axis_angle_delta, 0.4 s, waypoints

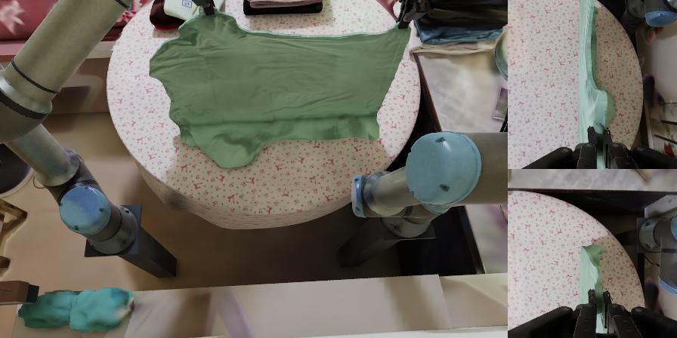R 333 -356 491, -9 -1 -100, -100 3 9, 9. L 360 98 532, -10 -20 -97, -99 6 9, 9. Camera -315 28 1122, 41 -2 -91, -5 -100 -1

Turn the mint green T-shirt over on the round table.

right position: 0.5 0.0 -1.3; rotation: -0.07 -0.05 -1.00 0.5; gripper: 0.0
left position: 0.8 -0.1 -1.0; rotation: 0.85 -0.29 -0.45 1.3; gripper: 0.0
